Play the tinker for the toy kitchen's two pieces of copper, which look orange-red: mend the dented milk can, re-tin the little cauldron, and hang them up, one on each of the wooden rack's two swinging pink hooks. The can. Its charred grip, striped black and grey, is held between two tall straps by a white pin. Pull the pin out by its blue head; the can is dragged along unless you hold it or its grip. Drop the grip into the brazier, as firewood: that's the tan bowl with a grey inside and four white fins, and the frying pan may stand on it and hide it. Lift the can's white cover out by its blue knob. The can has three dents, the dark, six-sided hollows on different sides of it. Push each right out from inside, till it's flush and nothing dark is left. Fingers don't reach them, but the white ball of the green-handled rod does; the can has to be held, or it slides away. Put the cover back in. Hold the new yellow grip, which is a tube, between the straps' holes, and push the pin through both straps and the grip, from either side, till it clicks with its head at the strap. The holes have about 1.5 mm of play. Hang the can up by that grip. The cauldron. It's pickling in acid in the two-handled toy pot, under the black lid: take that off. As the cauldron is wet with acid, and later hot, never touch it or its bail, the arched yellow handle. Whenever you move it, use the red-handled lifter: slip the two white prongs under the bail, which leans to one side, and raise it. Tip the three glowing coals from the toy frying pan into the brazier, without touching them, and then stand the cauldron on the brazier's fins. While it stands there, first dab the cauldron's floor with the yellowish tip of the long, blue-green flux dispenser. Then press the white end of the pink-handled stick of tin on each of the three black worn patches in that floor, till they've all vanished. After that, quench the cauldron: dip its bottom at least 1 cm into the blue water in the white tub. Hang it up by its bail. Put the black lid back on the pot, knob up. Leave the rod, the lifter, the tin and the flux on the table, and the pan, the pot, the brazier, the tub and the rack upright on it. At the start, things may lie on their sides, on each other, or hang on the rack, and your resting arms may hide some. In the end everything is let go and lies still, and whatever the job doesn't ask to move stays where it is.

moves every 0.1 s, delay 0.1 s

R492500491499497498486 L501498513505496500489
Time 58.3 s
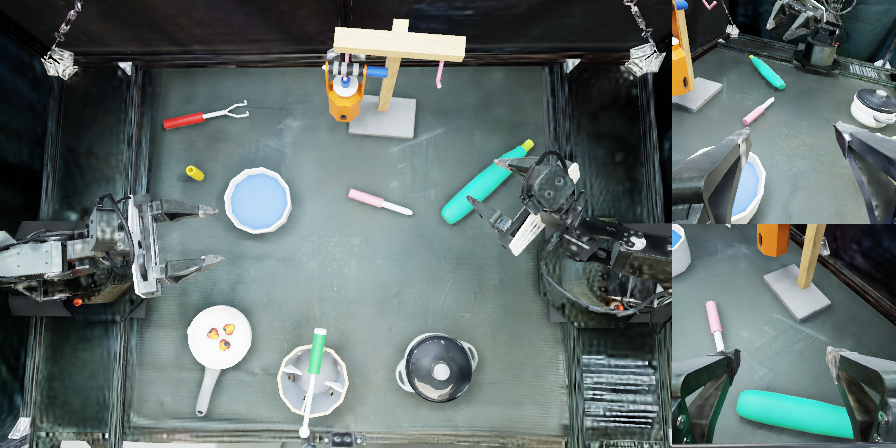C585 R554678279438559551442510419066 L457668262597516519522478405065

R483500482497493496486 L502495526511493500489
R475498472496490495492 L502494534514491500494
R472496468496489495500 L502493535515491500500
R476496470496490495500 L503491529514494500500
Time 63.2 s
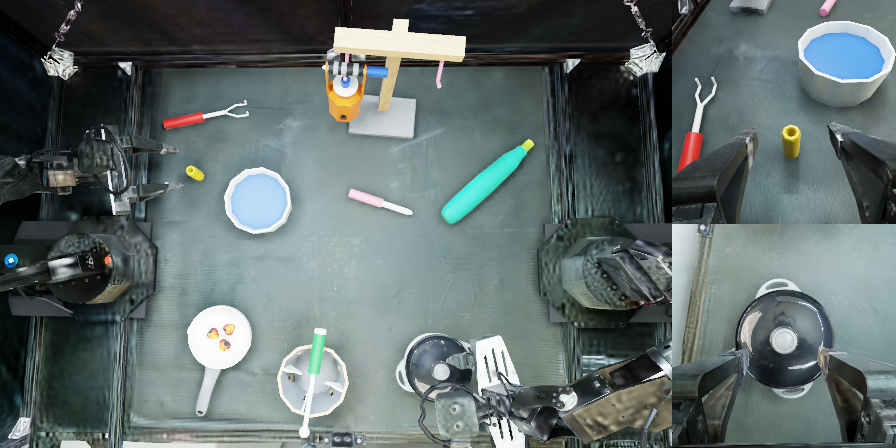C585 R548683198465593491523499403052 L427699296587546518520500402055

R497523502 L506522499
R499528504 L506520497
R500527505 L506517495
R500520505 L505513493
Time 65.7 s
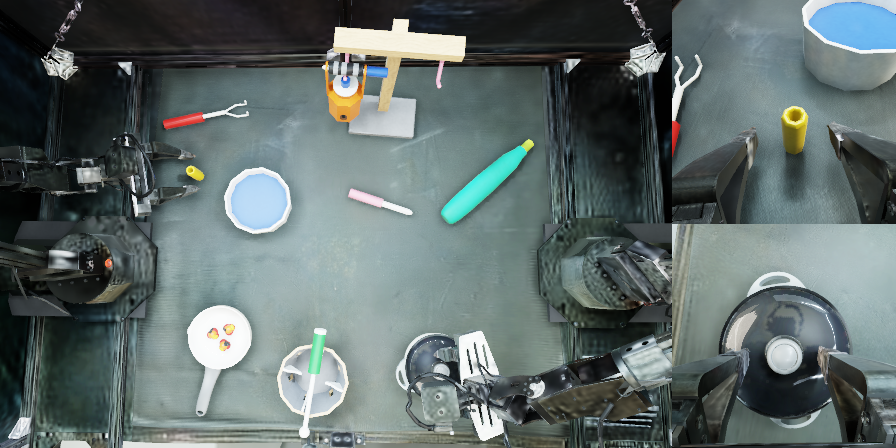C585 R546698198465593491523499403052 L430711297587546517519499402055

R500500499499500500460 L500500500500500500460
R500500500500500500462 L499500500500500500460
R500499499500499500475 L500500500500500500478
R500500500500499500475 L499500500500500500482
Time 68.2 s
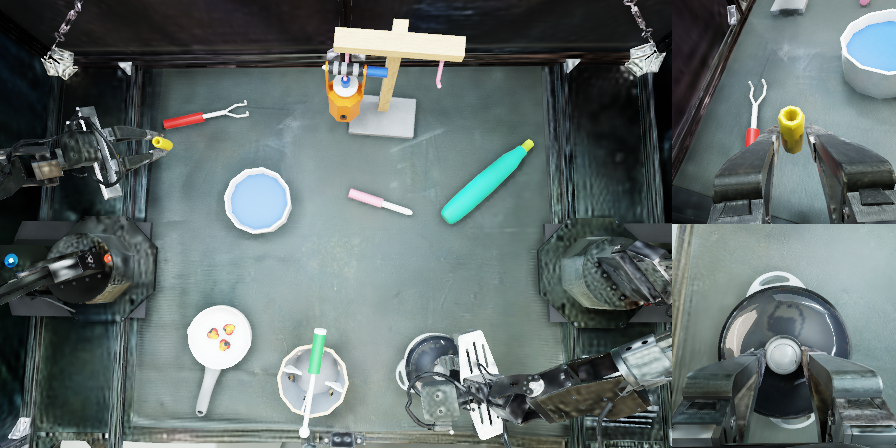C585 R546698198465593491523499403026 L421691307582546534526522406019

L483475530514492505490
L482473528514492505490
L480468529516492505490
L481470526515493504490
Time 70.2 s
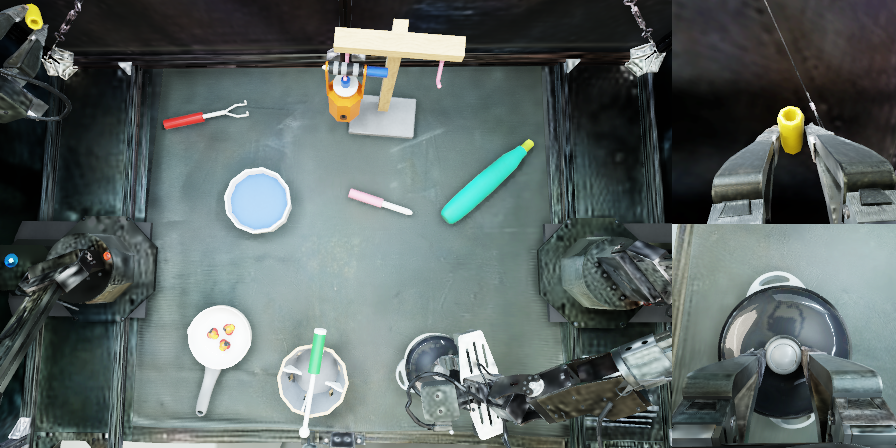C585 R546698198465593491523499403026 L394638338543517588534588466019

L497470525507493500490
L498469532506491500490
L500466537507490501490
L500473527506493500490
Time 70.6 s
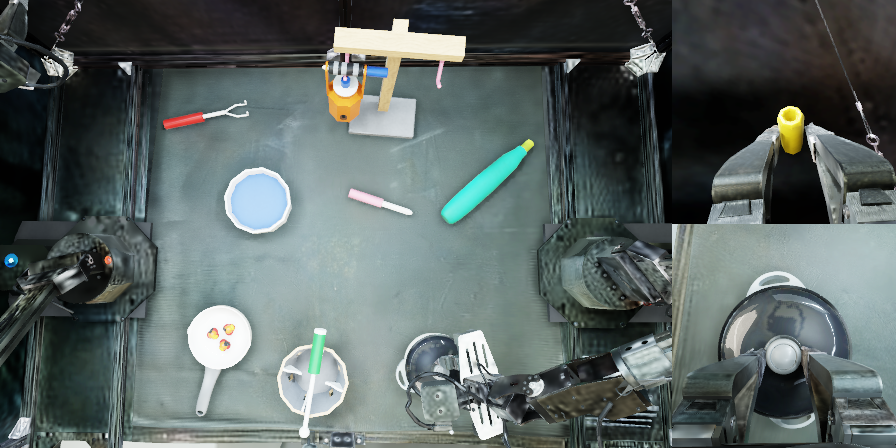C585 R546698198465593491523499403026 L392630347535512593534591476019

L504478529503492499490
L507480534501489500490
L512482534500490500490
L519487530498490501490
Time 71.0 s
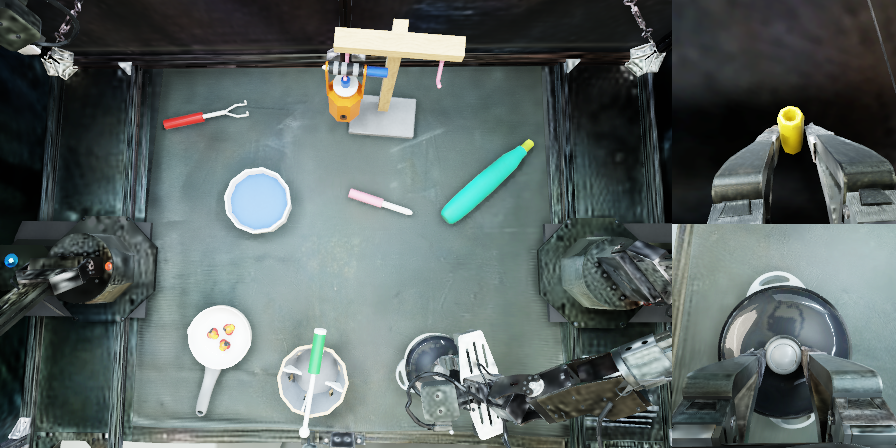C585 R546698198465593491523499403026 L394626357524511596534592481019

L523493530495489502490
L523494524496491501490
L528499516493494501490
L529503511491493502490
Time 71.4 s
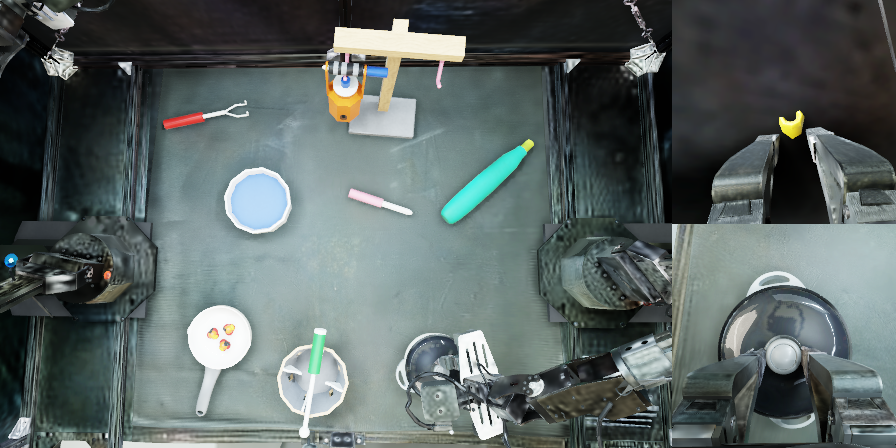C585 R546698198465593491523499403026 L401628366513519597531592478019

L533508509489493501490
L537509503489495503490
L536509498489497504490
L536509495489497505490
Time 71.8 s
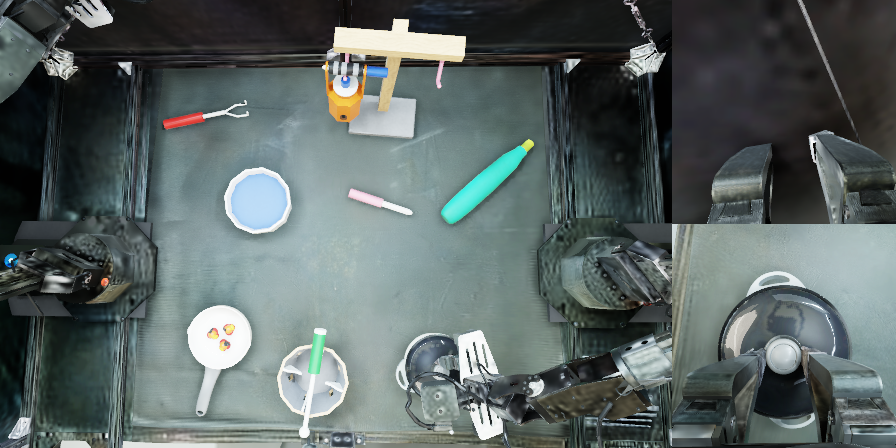C585 R546698198465593491523499403026 L412635367505535594527590465019

L524502497494498502490
R501493500 L523502494494499502490
R501487501 L525504490492499504490
R501481500 L532507486490500505490
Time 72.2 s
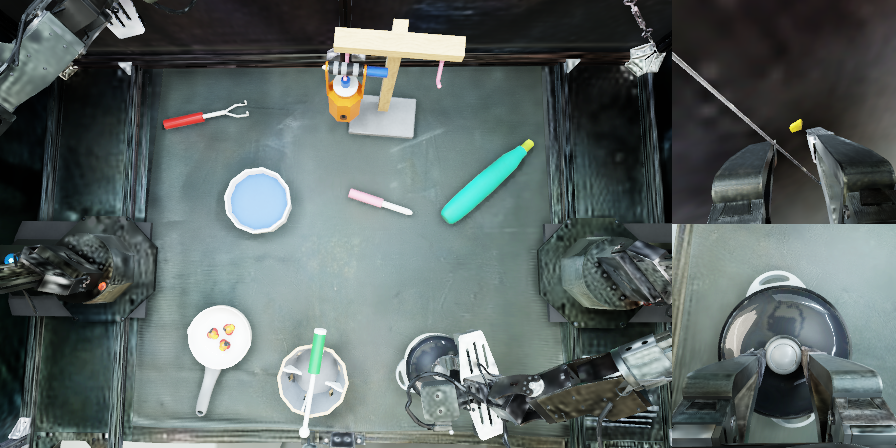C585 R546697199466594491523499403026 L421642365501547588522586454019

R499483499 L526501490494500503490
R500478499 L523500488495500503490
R501472498 L524503484493500504490
R502466497499501502490 L530507479491501506490
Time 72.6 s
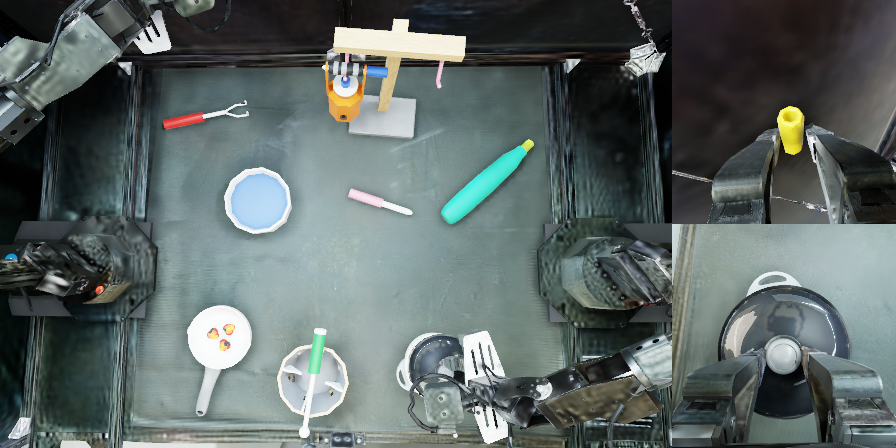C585 R547692199466594492522499403026 L429648359497558582516581443019

R501475496 L523500486494501503490
R504475494 L520500485494502503490
R506471493499501502490 L521500481493501504490
R508466493499502502490 L527505475491502506490
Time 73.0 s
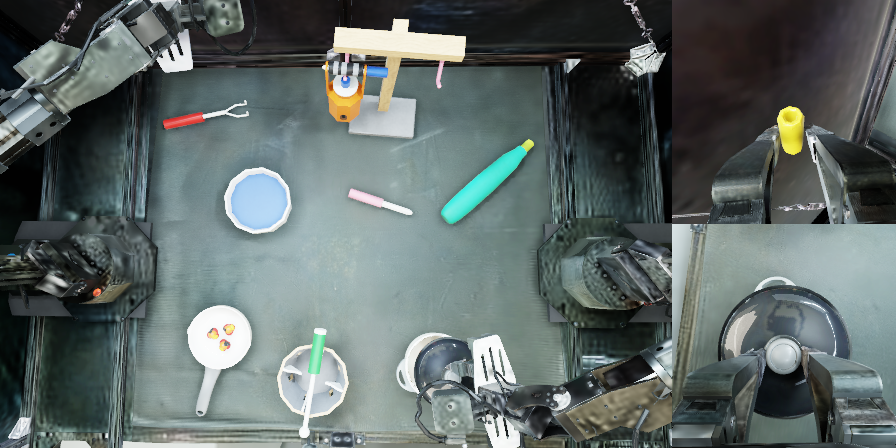C585 R548684199466594492521500402026 L436653353494567574508574434019

R510464492499503502490 L529505470491504507490
R511464493499504503490 L526504470491504507490
R512466493499503503490 L525503470491503506490
R517470493499503503490 L524502468491504507490
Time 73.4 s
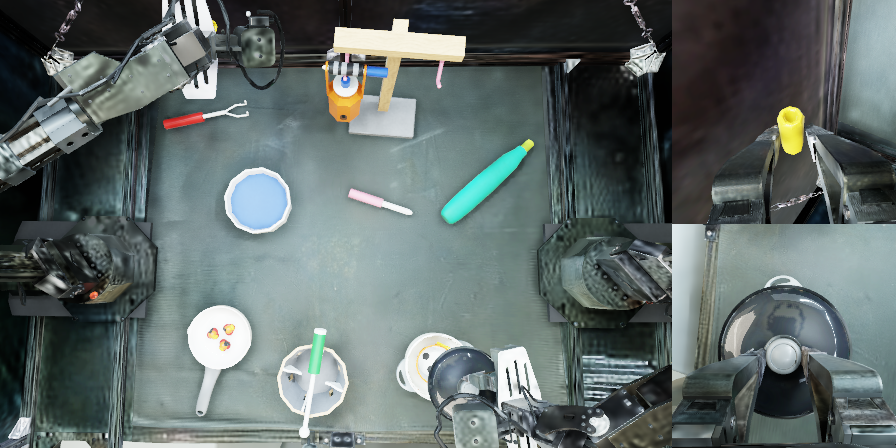C585 R552674197465593493517499401026 L445659342490576564497564423019

R521474493499504503490 L522502467491504507490
R523478492499504503490 L521501468492504507490
R524490491499502504490 L521501468492505507490
R524503491499501503490 L521502467491505507490
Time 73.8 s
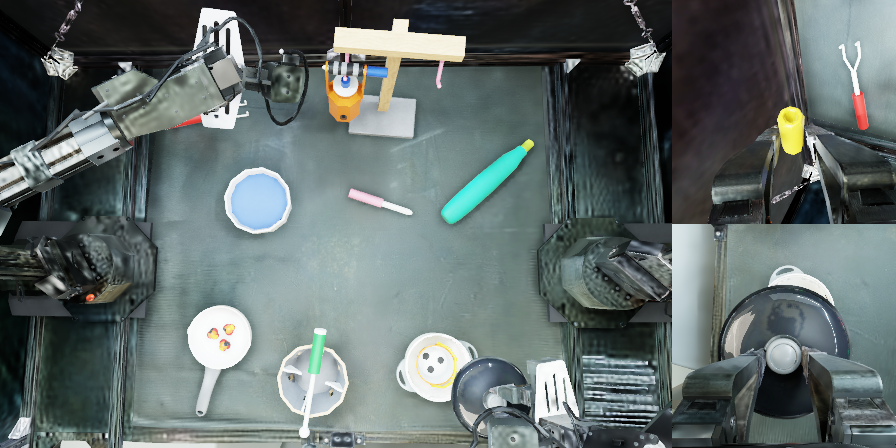C585 R559666194462593494511498401026 L452664330484583554486552416019

R525511492 L521502469492505507490
R522519494501498502490 L522505470492505507490
R518525494501497502490 L523507471492505507490
R516526495501497501490 L523508472492506507490
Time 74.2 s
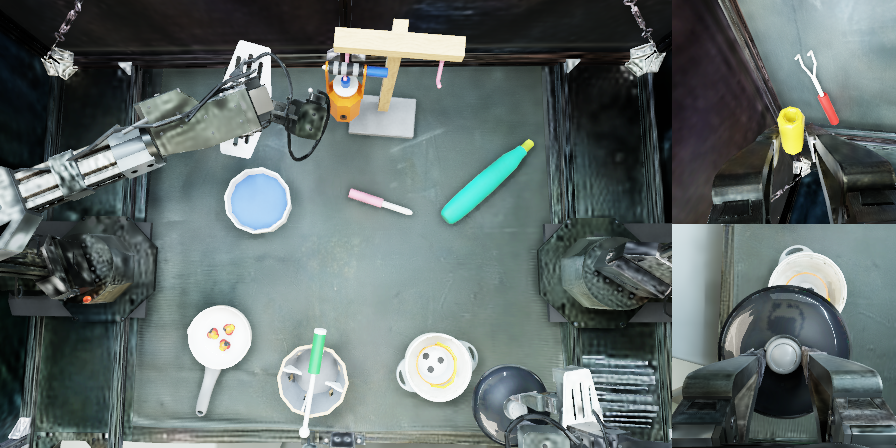C585 R567671191461592494511498401026 L458669318477587544474538411019

R514527496501497500490 L525511475493506507490
R513528497501496500490 L526514478493505506490
R513530498501496500490 L528516479493506506490
R510521499501497500490 L521508486495504503490
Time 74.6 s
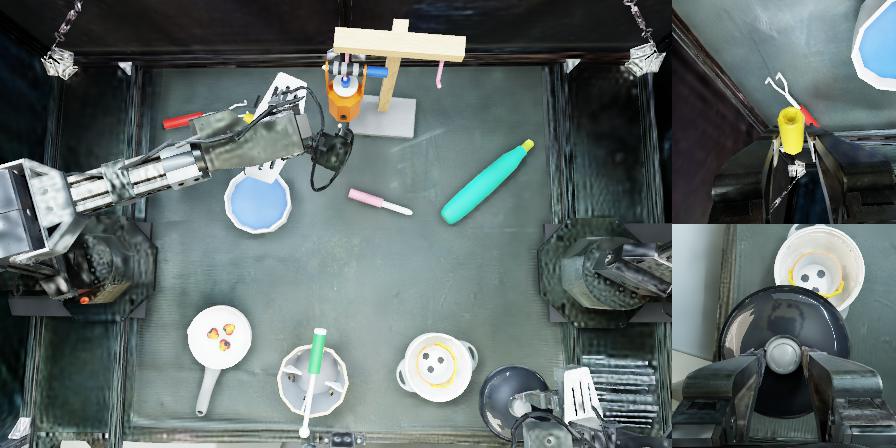C585 R572680189461592492514497401026 L466677309470589536464524410019

R510521500502496499490 L520510489496503502490
R512524501502496499490 L522515490496503502490
R513528501502496499490 L525521488495504503490
R511522501502496499490 L521513491497504502490
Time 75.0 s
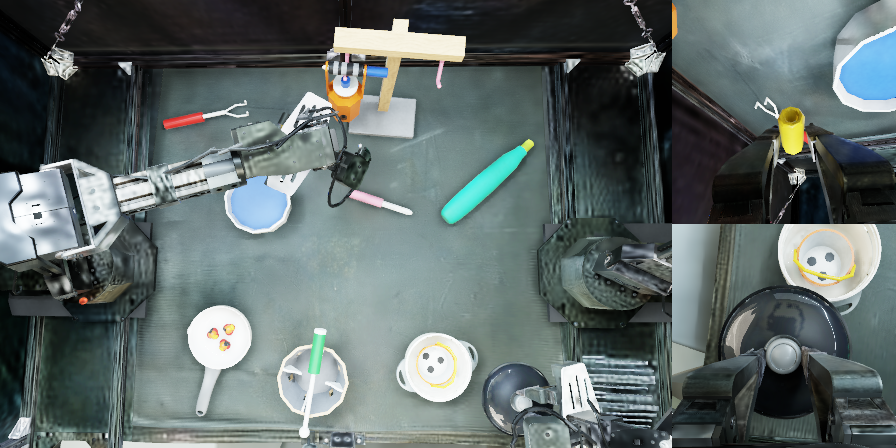C585 R576687189462592491517497401026 L472685305466589530459514410019

R509521503502497499490 L520514491497503502490
R510524503501497499490 L521518491497503502490
R511527503502497499490 L523522489496504502490
R509521503502497500490 L519513491497503501490
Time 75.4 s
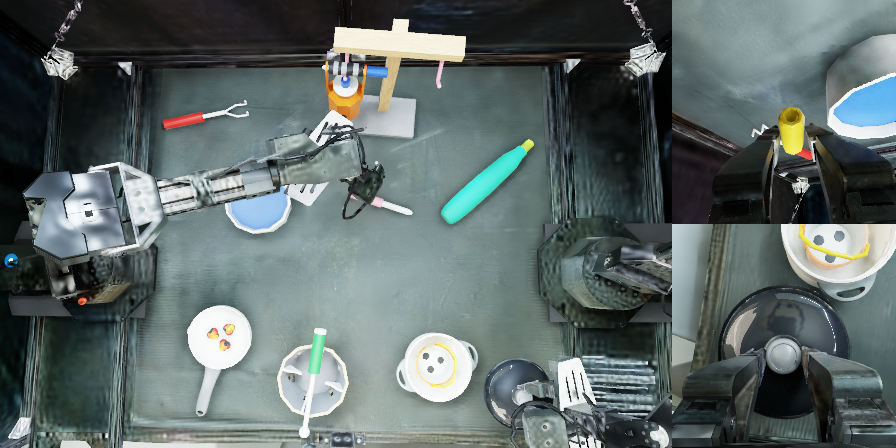C585 R579694189464593490520498402026 L478695301461589526454506411019

R507521503502497500490 L516515492498503500490
R505522504 L514517494499502499490
R505522504 L513519495499502499490
R504516503501498499490 L513510496
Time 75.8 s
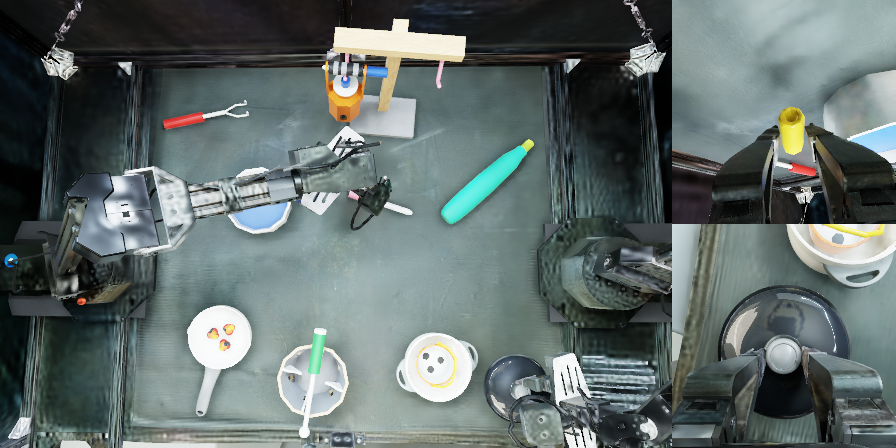C585 R581701190464593490521498402026 L481706298458588523451500413019

R503514503 L511506498
R502514503 L509504499501500497490
R501514504 L507504501
R501512504 L506502501
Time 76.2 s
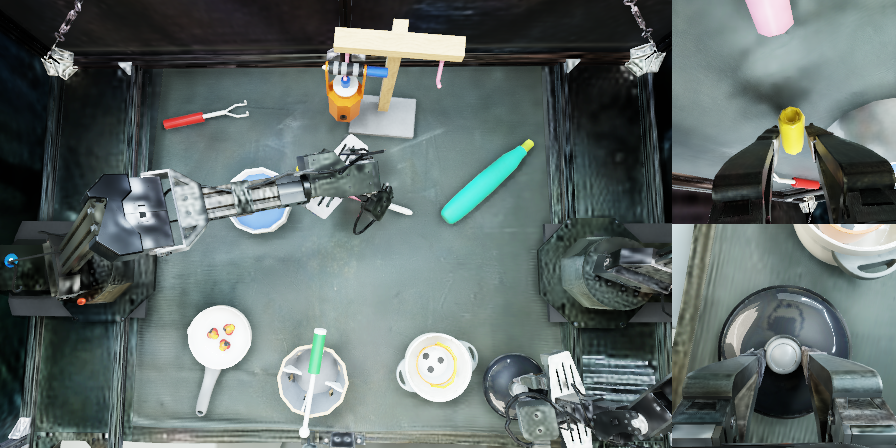C585 R582706189465593490523497403026 L483712297458588522450498413019

R500509504 L506501500
R500509504 L504500500
R501509504 L504500500
R501508504 L504499501
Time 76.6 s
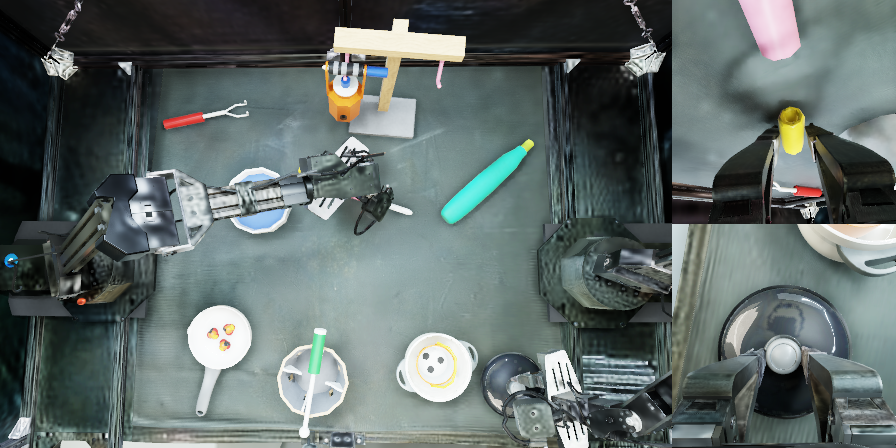C585 R582708189465593489523497403026 L483715298459588522450499413019

R501508505 L504501500
R501506505 L505501500
R501504504 L504500501
R500503504 L505500501
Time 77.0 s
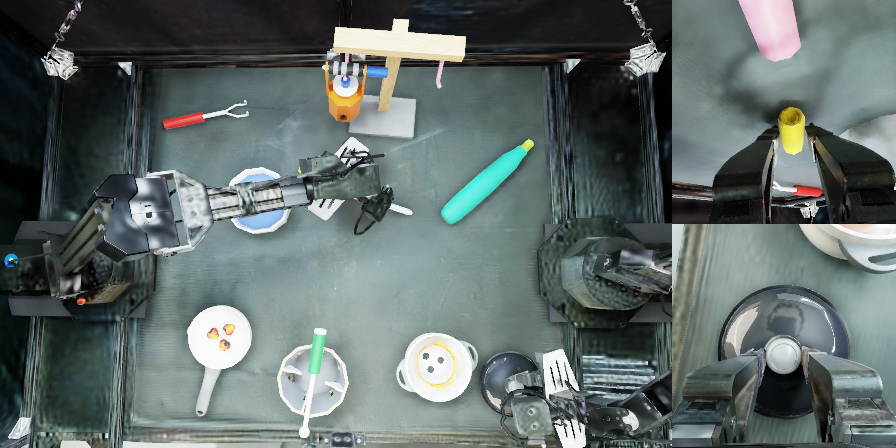C585 R582710189465593489523498403026 L483715298459588523450499413019

R500502503 L504500501
R500502504 L505501501
R500501504 L504500501
R501502504 L505501501
R500501503 L504501500
L505500501
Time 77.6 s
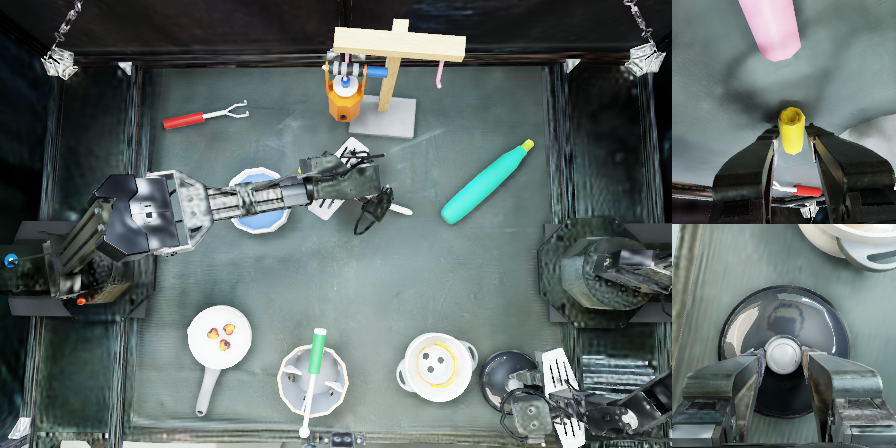C585 R582711190465593490523498403026 L483715298459588523450499413019

L504500501
L505501501
L505501501
L505501501
L504500500
R500500500500500501520 L504501500500500499540
R501500500500500500520 L504501501501500498540
R501500499500500500516 L504498501501500498539
L503498502500499498520
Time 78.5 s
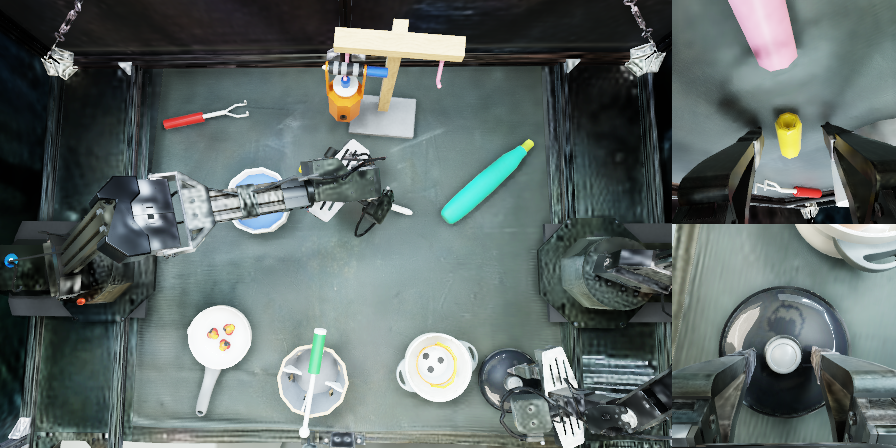C585 R582711190465593491523499403043 L484716297459588524449500414052

L502497503500499499506
L502498502
L501499502
L501498502
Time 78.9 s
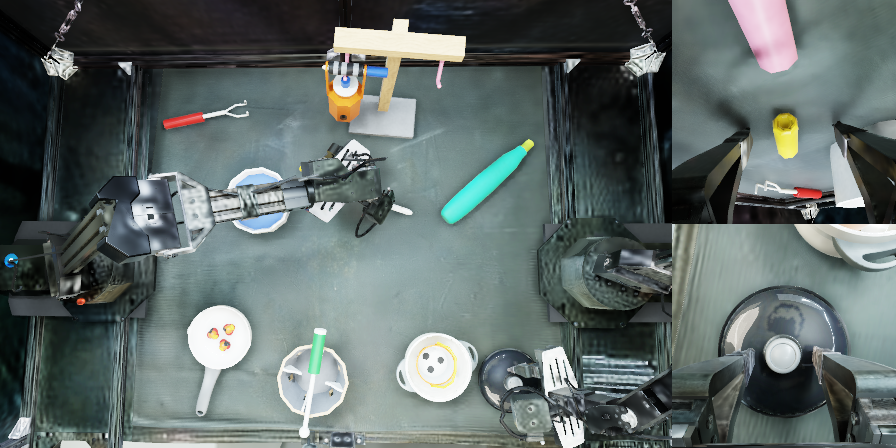C585 R582711190465593491523499403044 L484716297459588524450500414064

L501498502
L502498502
L503484501
L505469500
L505469501
L517468495498501492500
L529467487495502485500
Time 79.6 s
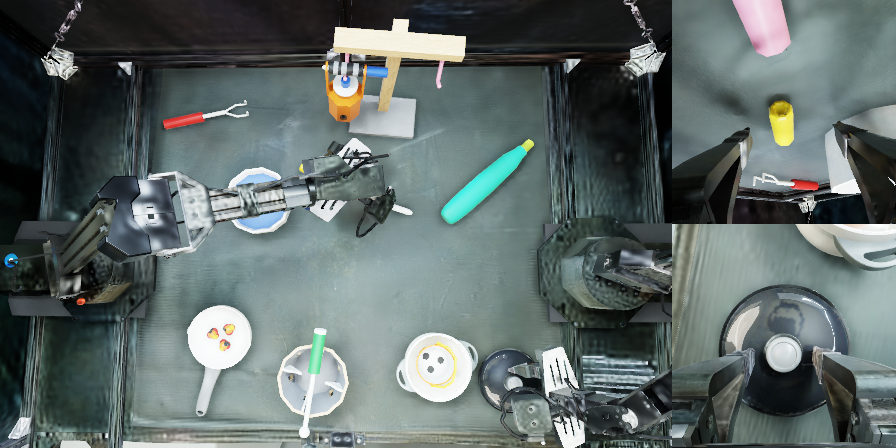C585 R582711190465593491523499403044 L484712296458588521450497413065

L525470489496502486500
L529477486495503484500
L535487481493504481500
L530486484495503484500
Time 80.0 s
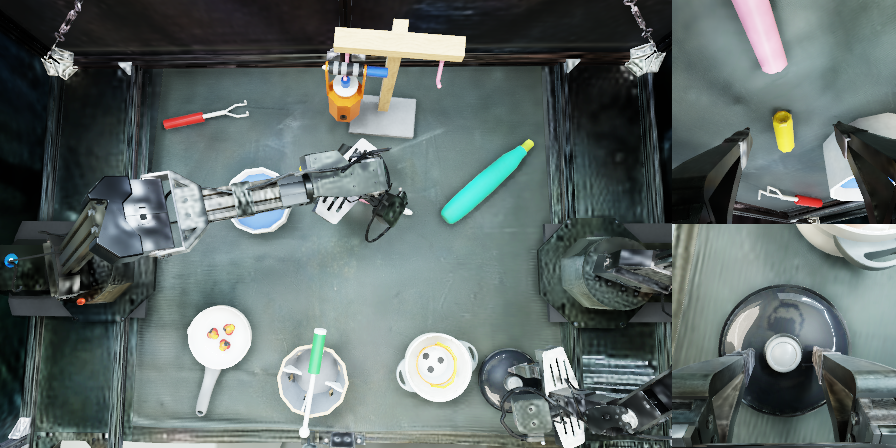C585 R582711190465593491523499403044 L492710292470594515448497415065

L531485481494503483500
L535485477492503481500
L529484481495502484500
L530481480495501484500
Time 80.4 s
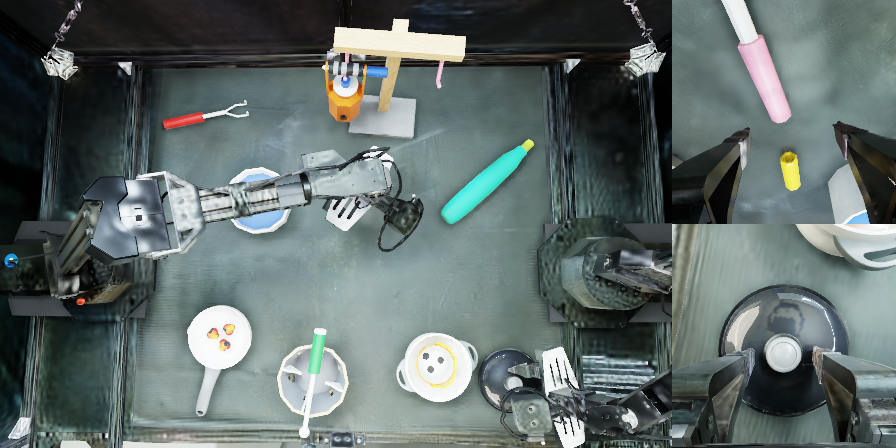C585 R582711190465593491523499403044 L502712286487599507446499416065

L534481477493502481500
L528480481495501484500
L530477479494501483500
L535475477493500481500
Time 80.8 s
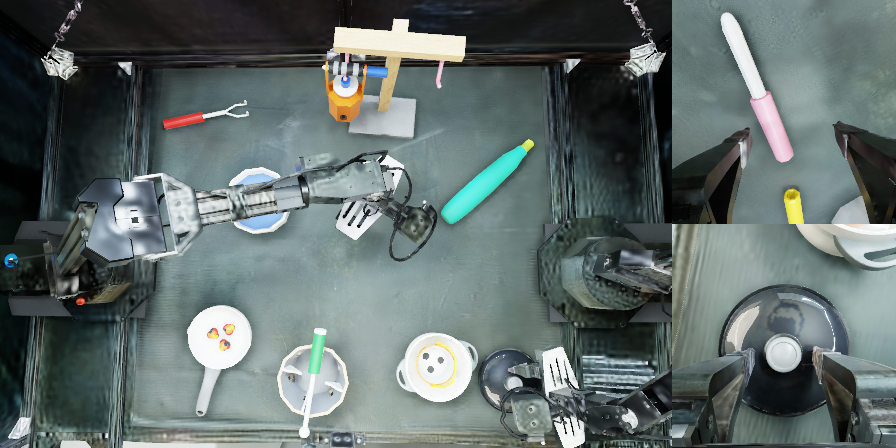C585 R582711190465593491523499403044 L511713280503600499446501416065

L529475481495500484500
L530472480495500483500
L534469478494500480500
L529470482495500483500
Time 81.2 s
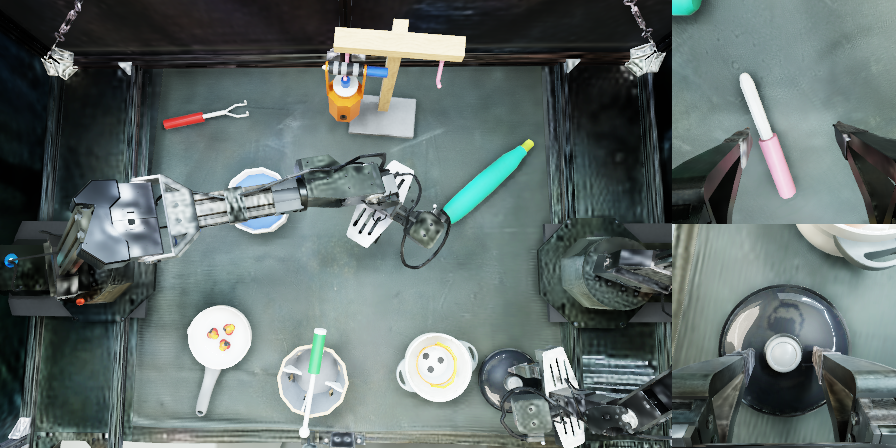C585 R582711190465593491523499403044 L521711275520598491448503415065

L530466482495498482500
L533463481493497480500
L527465484495498484500
L528462484495498483500
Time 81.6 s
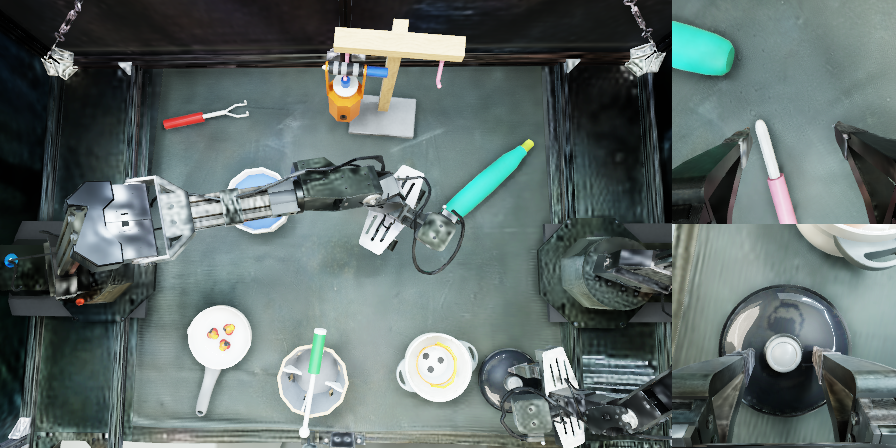C585 R582711190465593491523499403044 L530707270538592485452506413065

L532457483494496480500
L525460487496497483500
L525458488496496483500
L529454488494494480500
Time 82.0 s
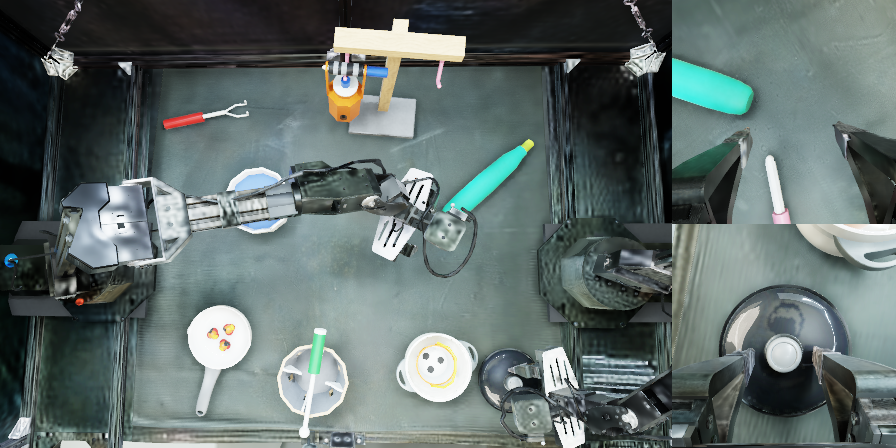C585 R582711190465593491523499403044 L539702267553583482458508410065

L532448490494492477500
L531445492493491477500
L529445496493489478500
L526444499494488478500
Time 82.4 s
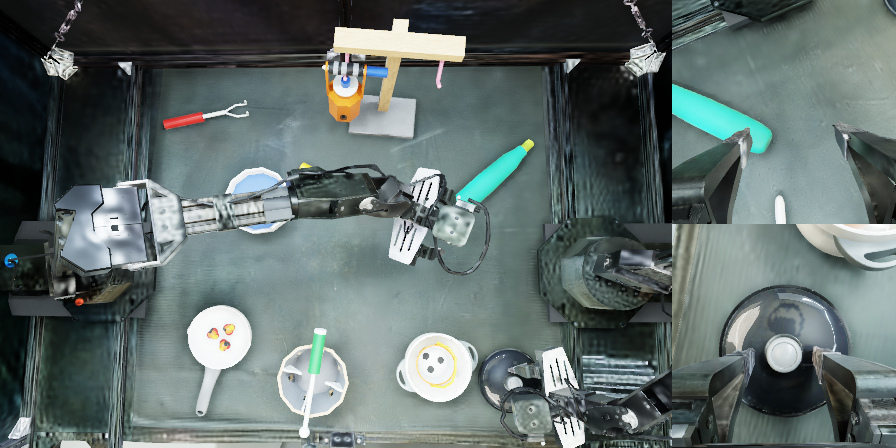C585 R582711190465593491523499403044 L550693265571568484470508405065

L523445504494487479500
L520446507494486479500
L515448511494485480500
L512450514495484482500
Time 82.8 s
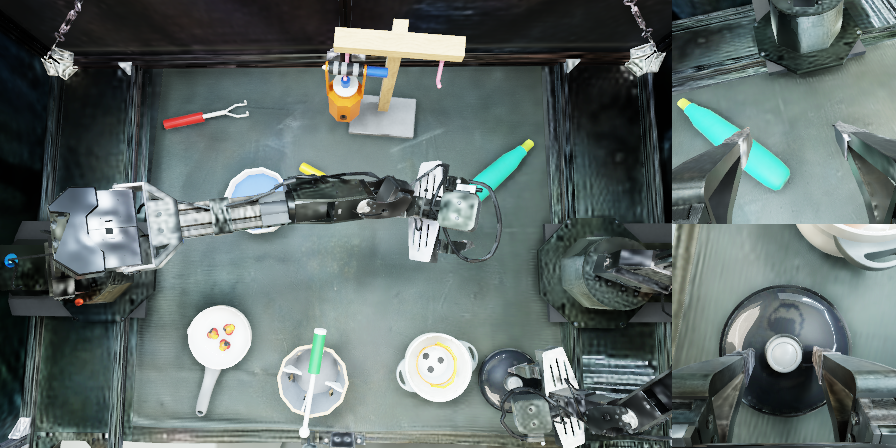C585 R582711190465593491523499403044 L557683269586551494489506401065

L508453517495483483500
L505456519495482484500
L500460522495481486500
L497463524495481487500
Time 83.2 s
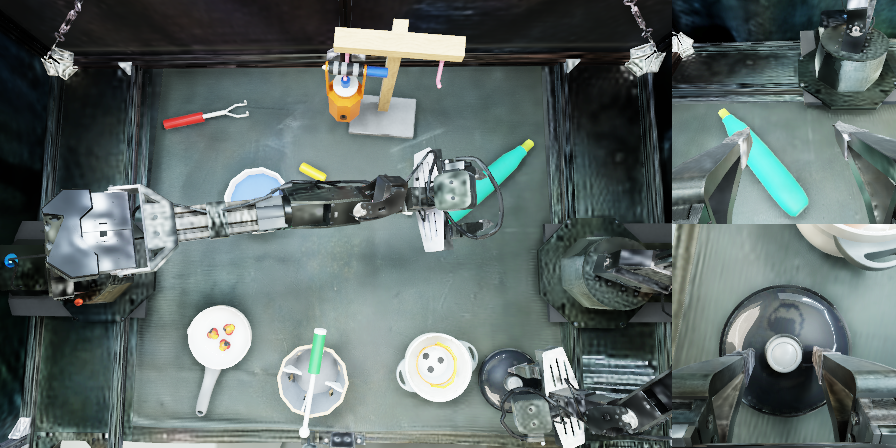C585 R582711190465593491523499403044 L560676278592537512513500401065

L492468525495480489500
L489470526496479490500
L485475526496478491500
L482476525496479492500
